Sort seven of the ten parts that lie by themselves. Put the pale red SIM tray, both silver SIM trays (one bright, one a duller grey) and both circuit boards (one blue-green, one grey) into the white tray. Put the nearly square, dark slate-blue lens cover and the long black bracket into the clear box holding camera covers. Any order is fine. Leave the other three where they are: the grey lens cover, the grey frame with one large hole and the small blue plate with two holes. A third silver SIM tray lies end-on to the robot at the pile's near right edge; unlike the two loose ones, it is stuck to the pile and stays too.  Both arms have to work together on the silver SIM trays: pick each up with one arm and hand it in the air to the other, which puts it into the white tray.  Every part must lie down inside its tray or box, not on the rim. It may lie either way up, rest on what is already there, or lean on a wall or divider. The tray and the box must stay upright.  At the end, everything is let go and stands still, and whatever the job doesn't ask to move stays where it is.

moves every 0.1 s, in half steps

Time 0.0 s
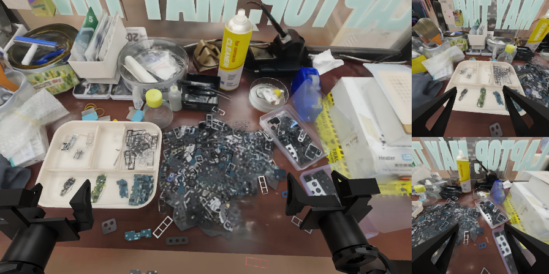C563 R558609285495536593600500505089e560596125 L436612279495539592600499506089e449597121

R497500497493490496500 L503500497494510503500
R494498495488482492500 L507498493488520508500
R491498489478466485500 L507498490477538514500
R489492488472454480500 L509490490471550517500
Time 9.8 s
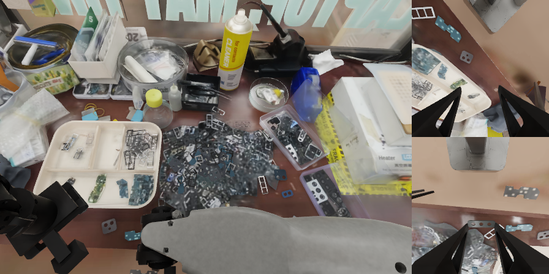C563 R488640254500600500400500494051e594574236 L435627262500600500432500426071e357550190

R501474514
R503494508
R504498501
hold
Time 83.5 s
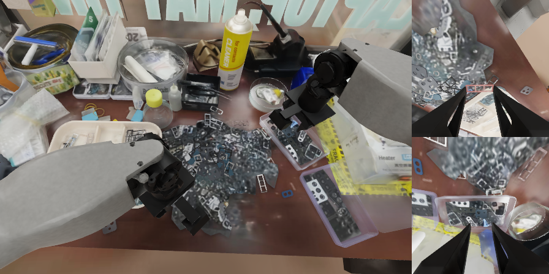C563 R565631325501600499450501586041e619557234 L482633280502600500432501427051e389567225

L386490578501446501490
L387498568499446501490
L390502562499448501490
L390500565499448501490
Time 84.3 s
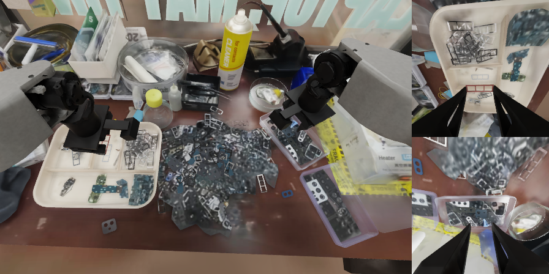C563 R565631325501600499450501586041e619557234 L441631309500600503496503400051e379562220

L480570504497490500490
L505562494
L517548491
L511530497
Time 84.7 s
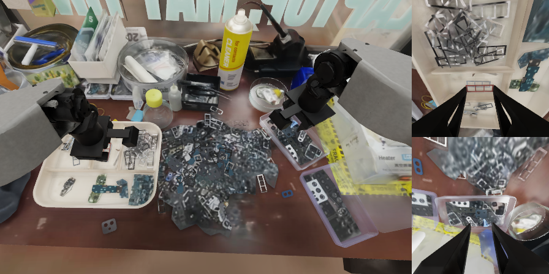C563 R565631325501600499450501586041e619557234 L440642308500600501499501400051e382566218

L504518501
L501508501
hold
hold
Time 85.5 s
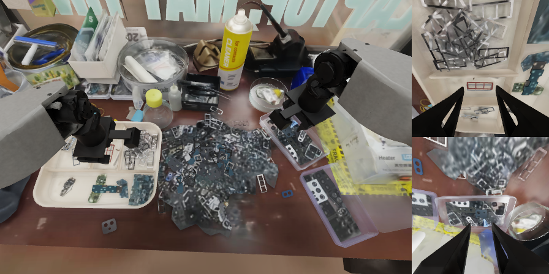C563 R565631325501600499450501586041e619557234 L440644308501600501498501400062e383566218

hold
hold
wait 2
L500480500
L500460500
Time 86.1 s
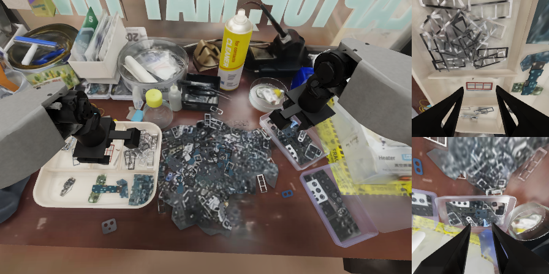C563 R565631325501600499450501586041e619557234 L440643307501600500498500400062e382566218

L501444501
L498434509
L495430512
L495434509
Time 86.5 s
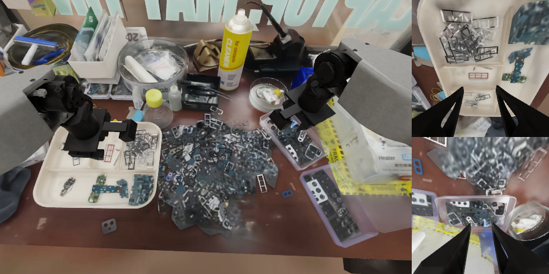C563 R565631325501600499450501586041e619557234 L440632307501600500498500400062e379562219

L497448506
L497460503
L500478503
L499490501
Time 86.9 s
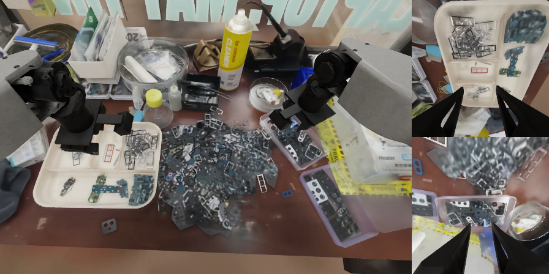C563 R565631325501600499450501586041e619557234 L440626308501600501498501400062e378560220

L501496501
L501496501
L500496500
L500496500
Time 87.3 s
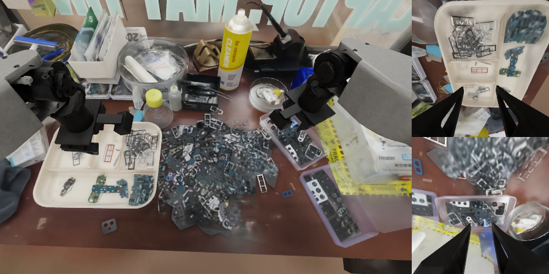C563 R565631325501600499450501586041e619557234 L440626308501600501498501400062e378560220

hold
hold
hold
hold
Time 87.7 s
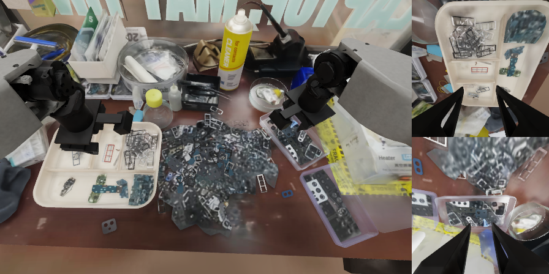C563 R565631325501600499450501586041e619557234 L440626308501600501498501400062e377560220

hold
hold
hold
hold
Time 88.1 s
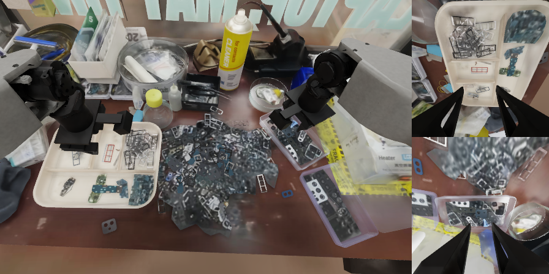C563 R565631325501600499450501586041e619557234 L440626308501600501498501400062e377560220

done
